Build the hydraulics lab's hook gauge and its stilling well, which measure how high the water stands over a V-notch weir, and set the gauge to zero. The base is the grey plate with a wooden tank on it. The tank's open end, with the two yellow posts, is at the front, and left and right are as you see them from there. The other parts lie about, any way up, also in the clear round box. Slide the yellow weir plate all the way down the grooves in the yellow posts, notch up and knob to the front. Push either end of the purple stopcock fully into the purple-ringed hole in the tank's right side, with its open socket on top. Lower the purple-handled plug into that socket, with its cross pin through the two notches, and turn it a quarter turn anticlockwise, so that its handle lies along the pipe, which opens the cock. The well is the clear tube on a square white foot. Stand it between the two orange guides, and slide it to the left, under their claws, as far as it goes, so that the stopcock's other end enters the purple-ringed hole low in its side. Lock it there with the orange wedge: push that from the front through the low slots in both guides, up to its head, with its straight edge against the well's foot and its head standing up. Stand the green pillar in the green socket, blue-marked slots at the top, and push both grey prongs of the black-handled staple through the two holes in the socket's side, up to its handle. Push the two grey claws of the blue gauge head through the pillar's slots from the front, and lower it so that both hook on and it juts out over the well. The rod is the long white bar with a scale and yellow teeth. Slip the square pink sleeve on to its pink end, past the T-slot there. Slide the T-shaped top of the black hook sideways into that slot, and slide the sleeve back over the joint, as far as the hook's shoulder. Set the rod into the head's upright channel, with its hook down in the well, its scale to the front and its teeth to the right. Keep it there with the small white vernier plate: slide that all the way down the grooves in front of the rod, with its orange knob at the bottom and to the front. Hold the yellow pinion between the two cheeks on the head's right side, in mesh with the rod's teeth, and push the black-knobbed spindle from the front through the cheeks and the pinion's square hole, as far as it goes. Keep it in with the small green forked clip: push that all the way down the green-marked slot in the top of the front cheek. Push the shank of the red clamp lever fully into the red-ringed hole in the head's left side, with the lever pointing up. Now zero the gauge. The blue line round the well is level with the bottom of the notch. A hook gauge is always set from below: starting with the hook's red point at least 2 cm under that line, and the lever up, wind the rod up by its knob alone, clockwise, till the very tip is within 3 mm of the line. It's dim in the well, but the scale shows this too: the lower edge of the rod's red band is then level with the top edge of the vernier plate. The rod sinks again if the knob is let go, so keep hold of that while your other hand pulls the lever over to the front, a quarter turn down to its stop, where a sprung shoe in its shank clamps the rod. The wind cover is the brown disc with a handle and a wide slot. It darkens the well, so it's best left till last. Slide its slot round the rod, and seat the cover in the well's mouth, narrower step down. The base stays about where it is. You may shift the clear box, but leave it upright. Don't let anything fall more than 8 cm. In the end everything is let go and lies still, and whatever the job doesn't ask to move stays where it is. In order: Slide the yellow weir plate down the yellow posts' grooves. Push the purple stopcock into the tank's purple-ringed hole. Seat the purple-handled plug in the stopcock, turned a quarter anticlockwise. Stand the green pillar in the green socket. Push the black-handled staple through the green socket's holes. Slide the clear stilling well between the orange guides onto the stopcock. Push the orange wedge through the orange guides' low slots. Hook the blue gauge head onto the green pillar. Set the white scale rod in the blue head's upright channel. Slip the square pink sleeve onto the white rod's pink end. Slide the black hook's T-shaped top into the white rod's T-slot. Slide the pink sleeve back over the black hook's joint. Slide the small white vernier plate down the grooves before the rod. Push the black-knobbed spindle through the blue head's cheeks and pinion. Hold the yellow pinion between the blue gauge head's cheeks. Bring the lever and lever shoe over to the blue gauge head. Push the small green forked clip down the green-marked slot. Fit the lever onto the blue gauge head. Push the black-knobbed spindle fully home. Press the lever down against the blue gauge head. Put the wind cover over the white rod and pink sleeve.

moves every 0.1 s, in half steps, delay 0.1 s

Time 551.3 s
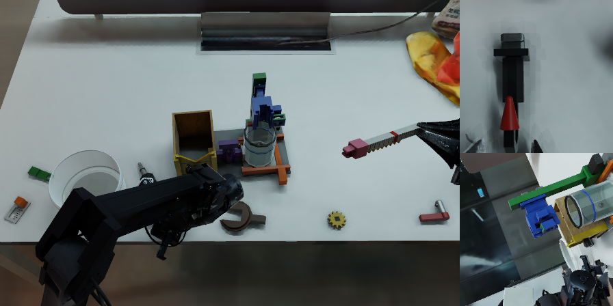C559 R583650353417522551500592460014 L460710331442579517530501595024

L495508505
L500502506
L501500504
L501498504502502500477
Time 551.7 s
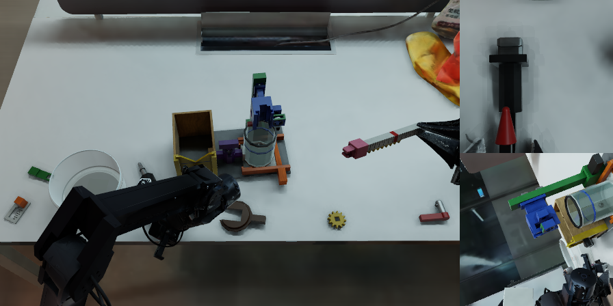C559 R583650353417522551500592460014 L459712332442579517530501595024

L500498502502502500477
L503498503501502498489
hold
hold
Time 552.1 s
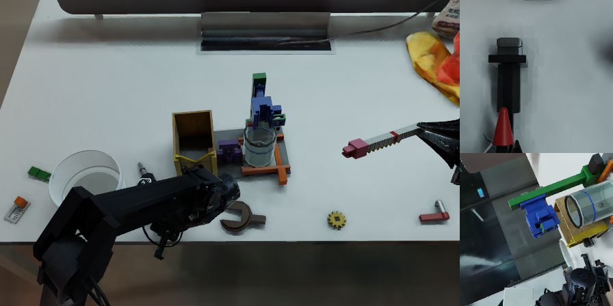C559 R583650353417522551500592460014 L459712332442580518531501595005

hold
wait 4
R493504498504500499490 L503476497
R486506493510502498490 L507454496
R483504492514504498490 L513432493498512500496
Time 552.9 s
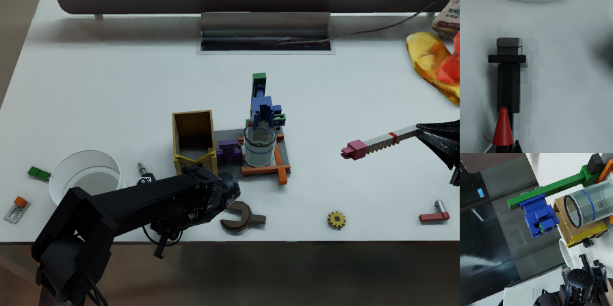C559 R582651352417522551500592461014 L459709332443580519531500595005

R486500495518504498490 L518426489498524500496
R494500501512502499490 L512452491499520502496
R492500502512502497490 L517458494499526502496
R489504499512504497490 L525458492497536503496
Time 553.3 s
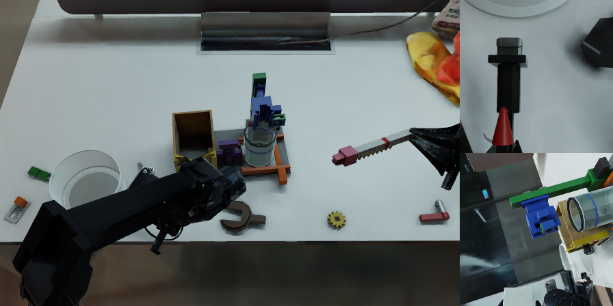C559 R579651351418519555501595468014 L462698331446581525541500591005

R489502497516506496490 L534450489499546502496
R492500500517506496490 L536454489499546502496
R492502502519506495490 L535460491499546502496
R490502502519508495490 L535462493500546502496
